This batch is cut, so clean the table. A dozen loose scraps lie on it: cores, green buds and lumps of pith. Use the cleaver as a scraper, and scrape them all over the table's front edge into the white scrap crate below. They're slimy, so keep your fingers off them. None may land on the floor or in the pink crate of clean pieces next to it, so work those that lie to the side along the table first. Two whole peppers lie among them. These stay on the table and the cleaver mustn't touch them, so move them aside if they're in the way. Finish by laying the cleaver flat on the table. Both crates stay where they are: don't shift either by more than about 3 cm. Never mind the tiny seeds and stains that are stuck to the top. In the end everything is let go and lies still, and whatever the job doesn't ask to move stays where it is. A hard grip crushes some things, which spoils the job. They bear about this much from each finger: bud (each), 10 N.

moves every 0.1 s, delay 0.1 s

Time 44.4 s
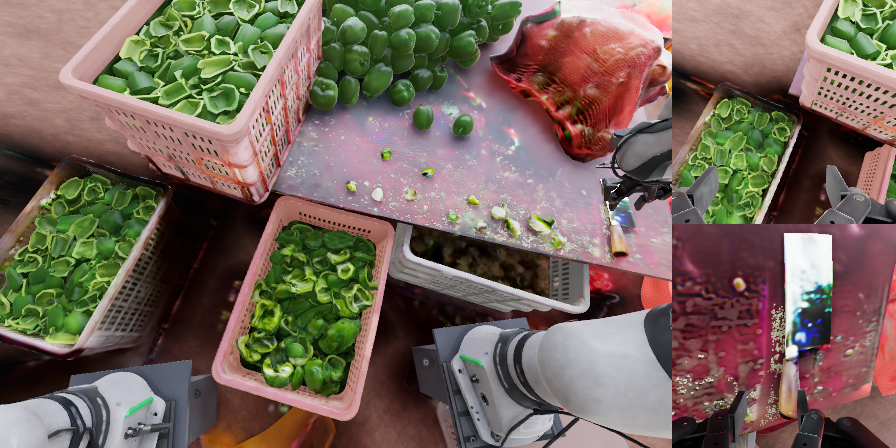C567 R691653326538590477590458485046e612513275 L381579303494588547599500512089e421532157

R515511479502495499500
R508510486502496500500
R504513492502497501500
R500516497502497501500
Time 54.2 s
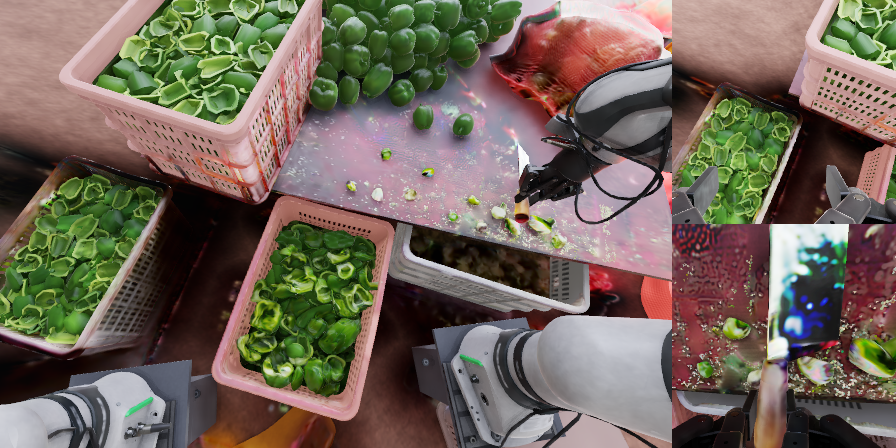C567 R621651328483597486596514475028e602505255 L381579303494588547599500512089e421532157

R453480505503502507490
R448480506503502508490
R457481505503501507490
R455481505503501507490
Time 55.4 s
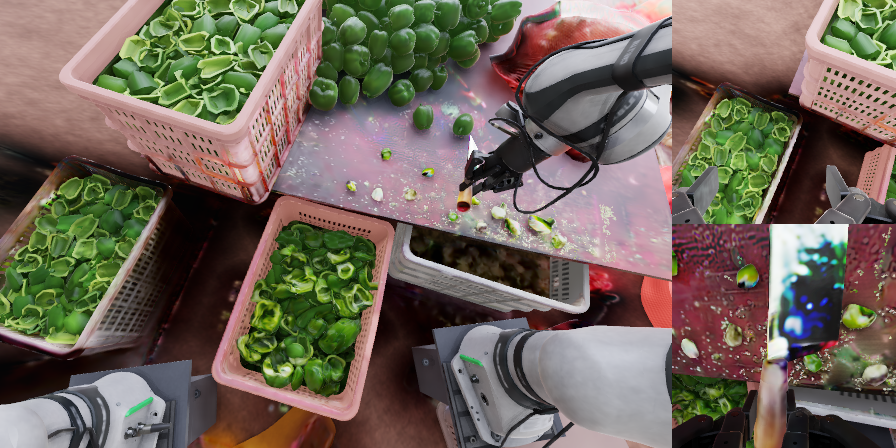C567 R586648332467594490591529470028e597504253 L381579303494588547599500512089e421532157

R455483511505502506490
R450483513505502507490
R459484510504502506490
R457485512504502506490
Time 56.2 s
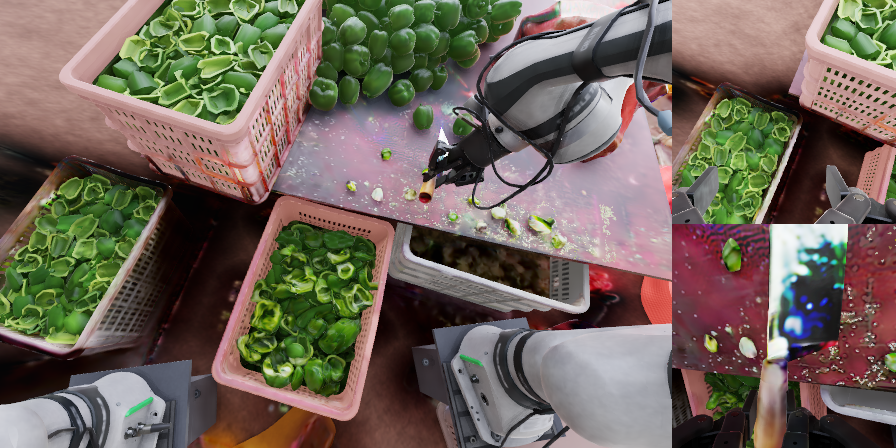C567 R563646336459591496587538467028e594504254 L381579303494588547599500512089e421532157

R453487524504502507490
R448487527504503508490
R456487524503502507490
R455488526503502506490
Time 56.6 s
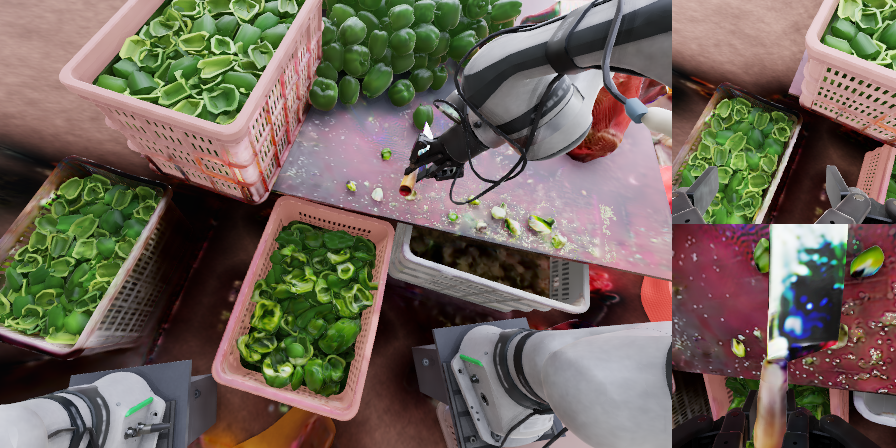C567 R552646340455589499584542466028e592505257 L381579303494588547599500512089e421532157

R454488529503502506490
R449487533503503507490
R455488529503502507490
R454489530503503507490
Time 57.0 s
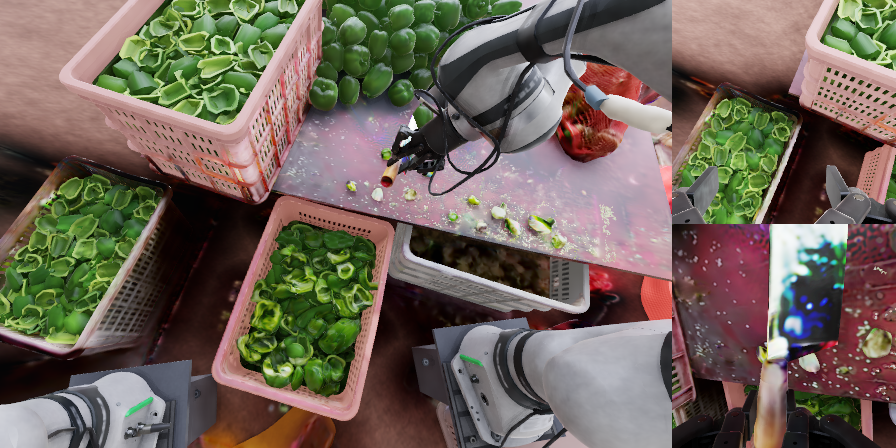C567 R542645346452588501582545464028e589506262 L381579303494588547599500512089e421532157

R455489531503503506490
R455489532503503506490
R456488530503502506490
R465488524503502506490
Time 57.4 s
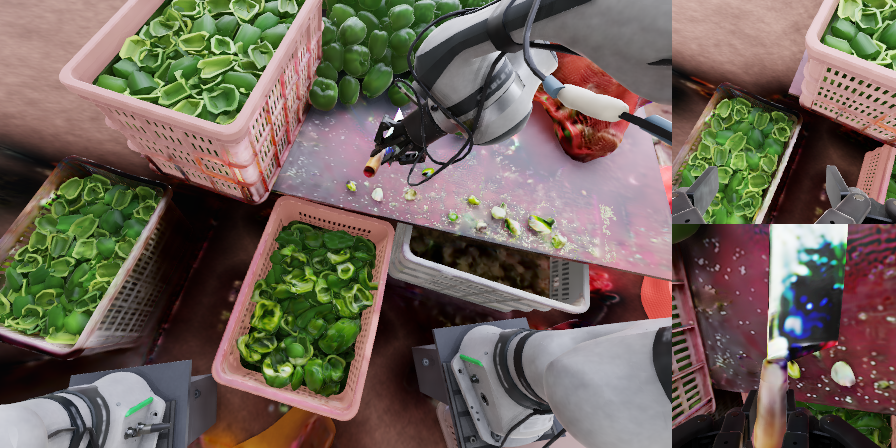C567 R533646352450586504579548462028e586508267 L381579303494588547599500512089e421532157

R470490521503501506490
R473492518502501505490
R475492517503501505490
R475492516503500505490
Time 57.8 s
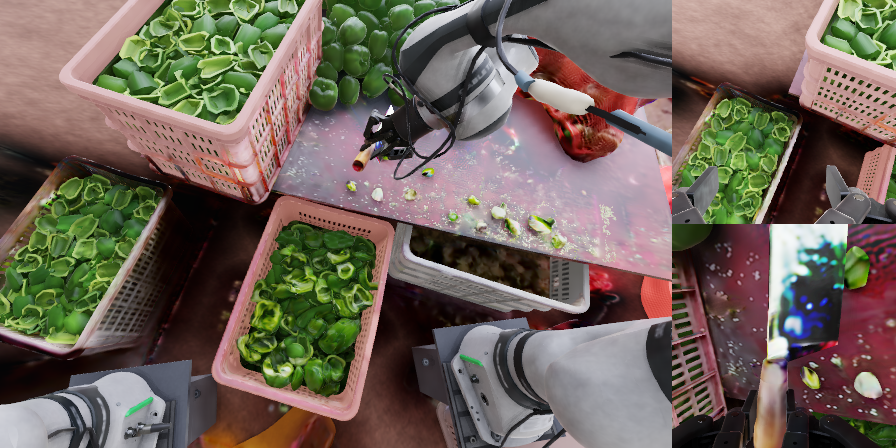C567 R527647356448585506577549460028e584510272 L381579303494588547599500512089e421532157

R476491514503500505490
R477491513503499505490
R478490513503499505490
R478490514504499505490
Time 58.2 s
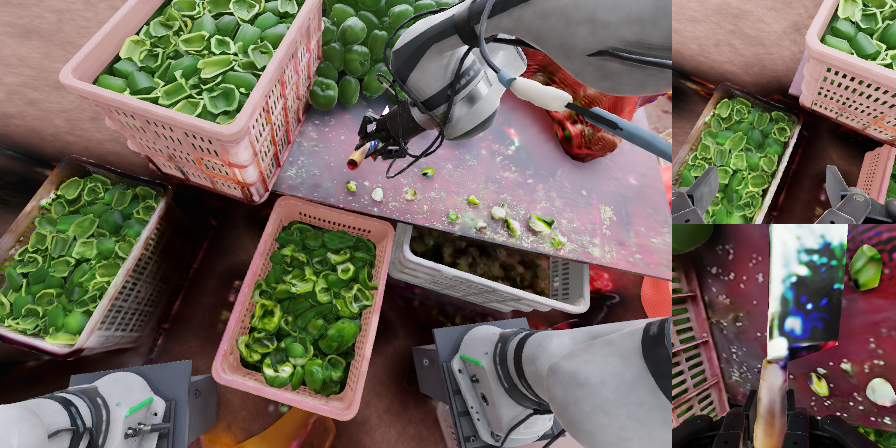C567 R525649358448585506576550459028e583512275 L381579303494588547599500512089e421532157

R479488513504498504490
R481487511504498504490
R483485509503498504490
R485484508503498504490
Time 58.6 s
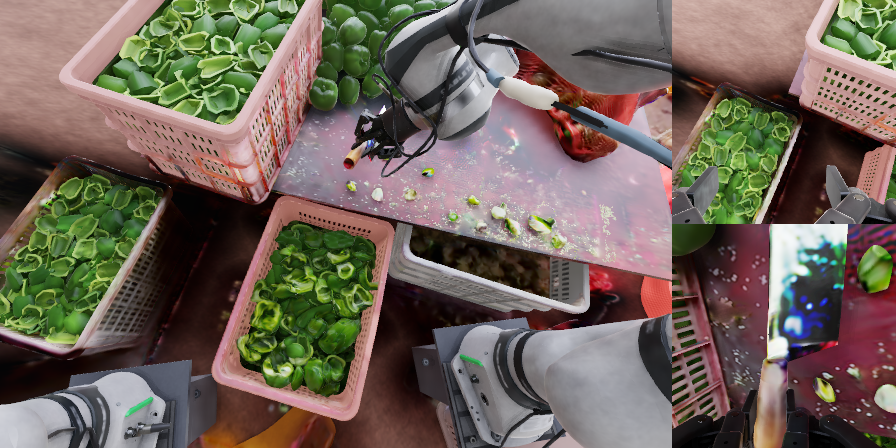C567 R523651359448585507576550459028e582513276 L381579303494588547599500512089e421532157

R486484508503498504490
R486484507503498504490
R487486506503498504490
R491489503502499503490
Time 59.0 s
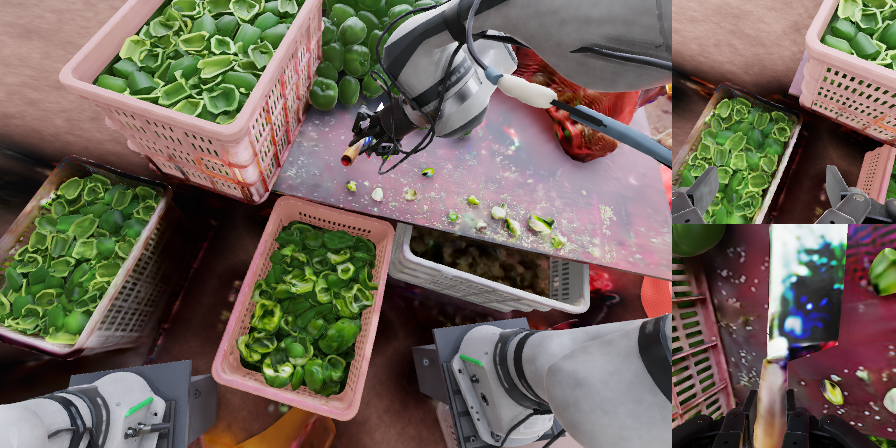C567 R521649361446584508575552460028e582513277 L381579303494588547599500512089e421532157

R496493500
R500496498
R502497497
R503497497
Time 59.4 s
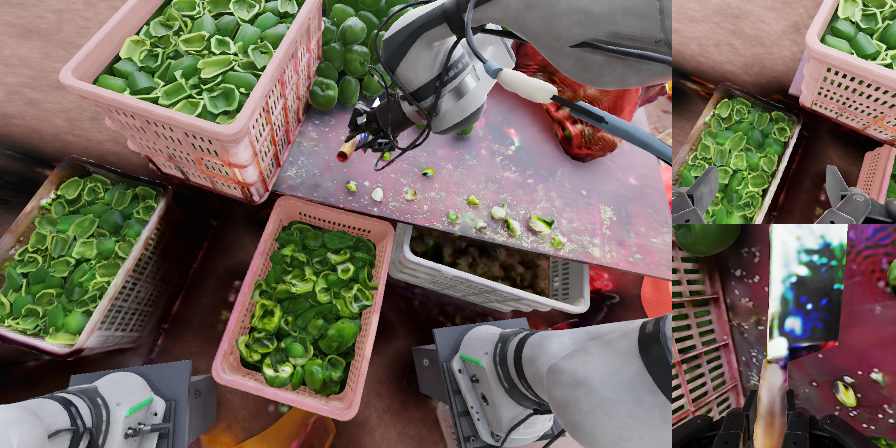C567 R519647362445583509575554461028e582513277 L381579303494588547599500512089e421532157

R502498497
R502498497
R501499496
R501500496
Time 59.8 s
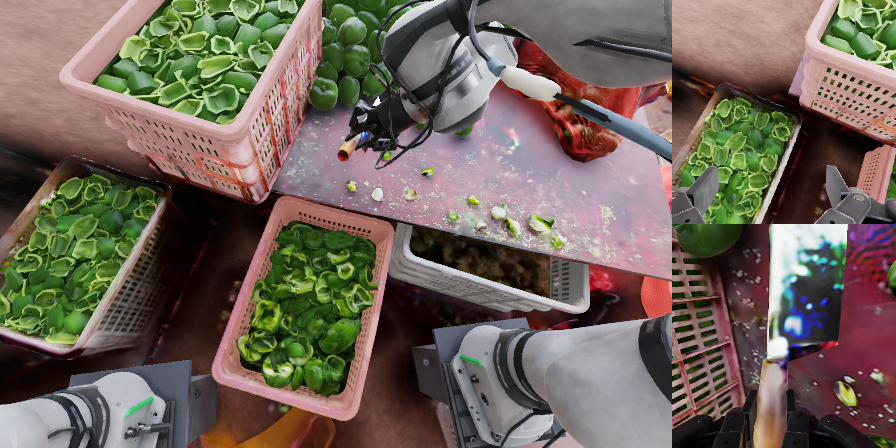C567 R519647362444582509574555461028e582513276 L381579303494588547599500512089e421532157

R501501496
R501501497
hold
hold
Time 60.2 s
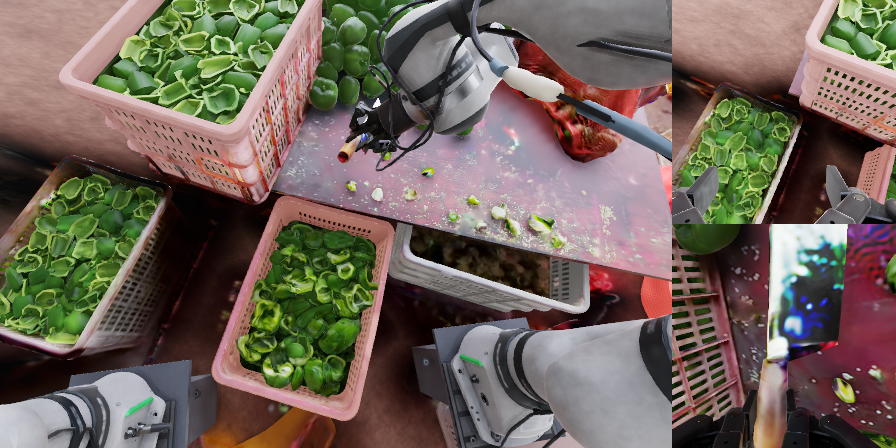C567 R519647361444583509575554461028e582513276 L381579303494588547599500512089e421532157

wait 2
R500513502
R501527503501501499490
R501533503
R501536504
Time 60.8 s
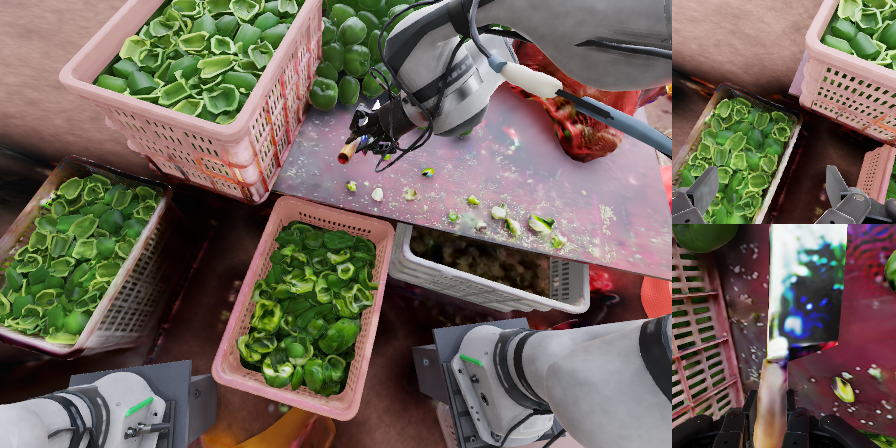C567 R519648360444582509574555461028e582513276 L381579303494588547599500512089e421532157

R508531502
R515523500
R526515497
R535510491
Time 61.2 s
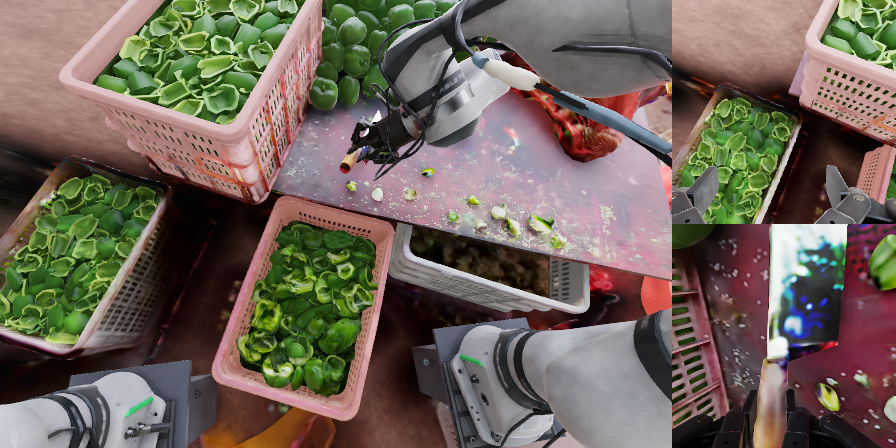C567 R522655359444582509574555461028e582515280 L381579303494588547599500512089e421532157

R540507486
R542503482
R542500478
R542498477
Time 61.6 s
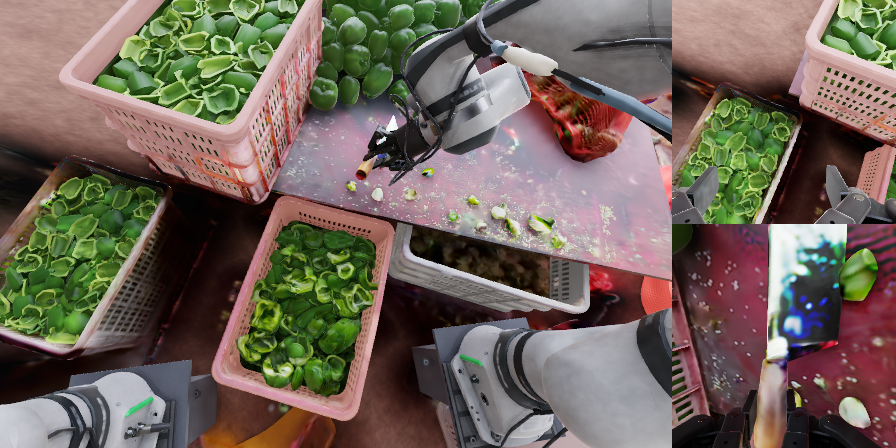C567 R533658356445583510575554461028e585514279 L381579303494588547599500512089e421532157

R542497476
R542497477
R541496477
R541496478
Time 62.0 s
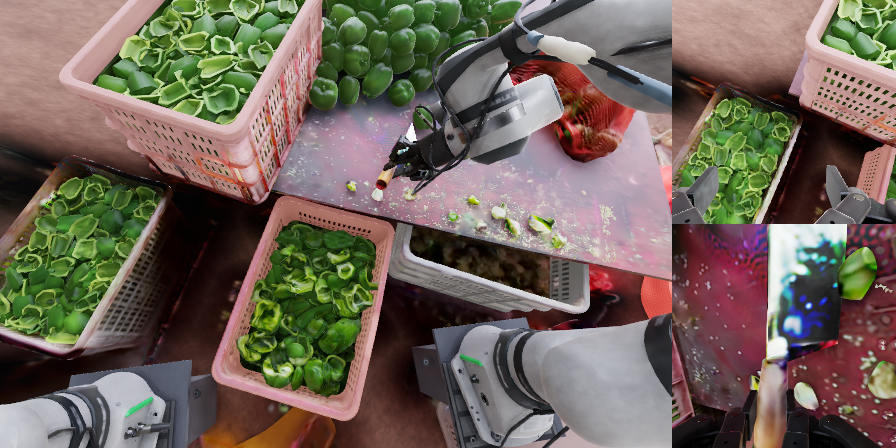C567 R546658349445583510575554461028e589511274 L381579303494588547599500512089e421532157

R541496478
R541497478
R542497478
R542497478
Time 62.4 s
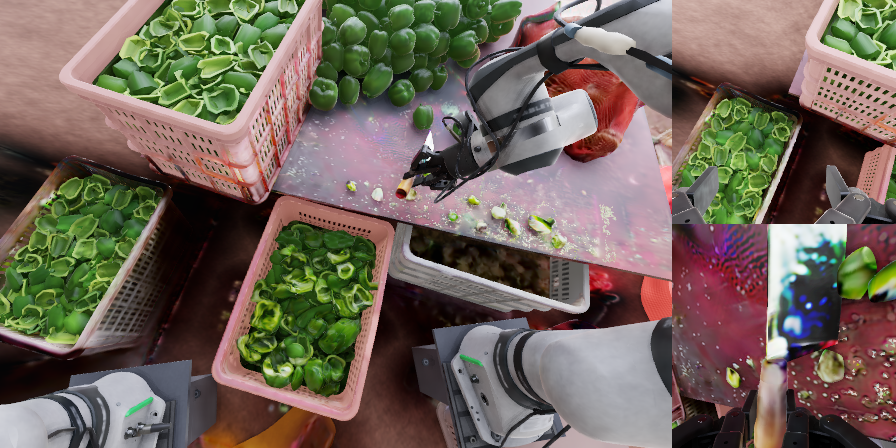C567 R558658343445583511574554460028e592509269 L381579303494588547599500512089e421532157

R543497478
R543497478
R543497478
R542497478
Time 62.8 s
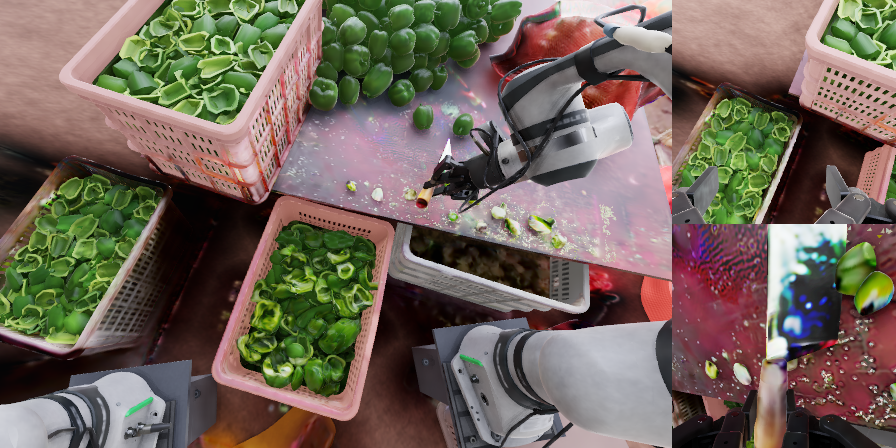C567 R570658337445583511574554460028e595507265 L381579303494588547599500512089e421532157

R539497480
R536497482
R531497484
R528497486
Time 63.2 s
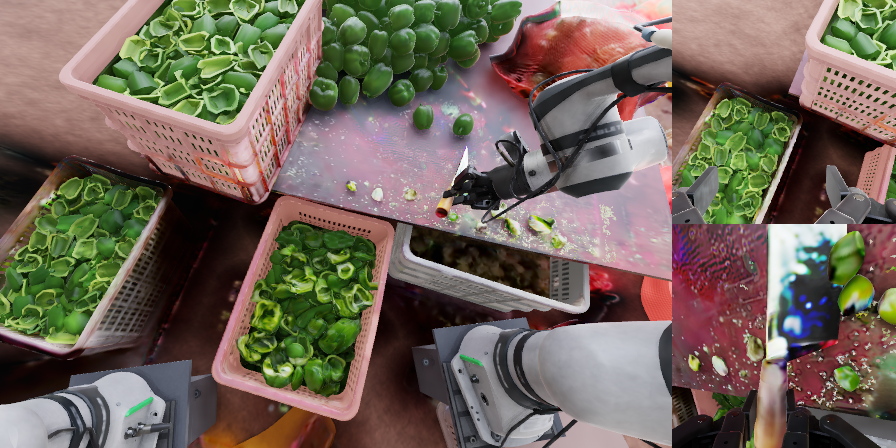C567 R581658331445583511574554460028e598506262 L381579303494588547599500512089e421532157

R524493489
R521490491499499500490
R507472496
R495455500499498500490
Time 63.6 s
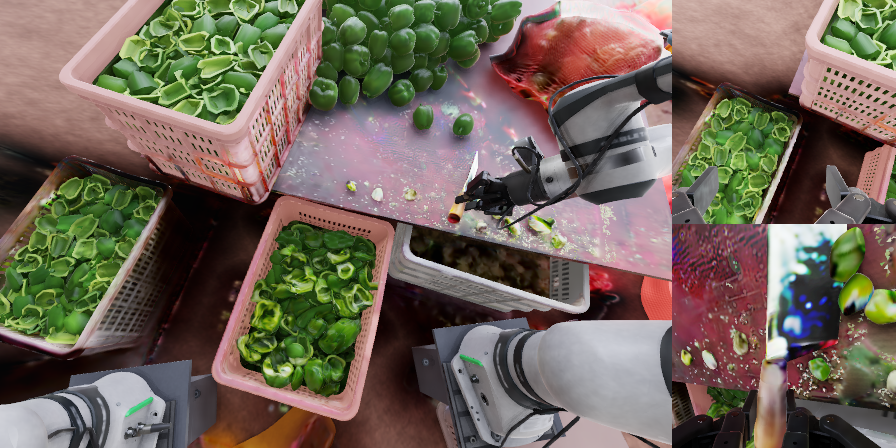C567 R587657328444582510574555460028e600505258 L381579303494588547599500512089e421532157

R477456500500497499490
R465462498500496498490
R458473493500495498490
R454485489499494497490
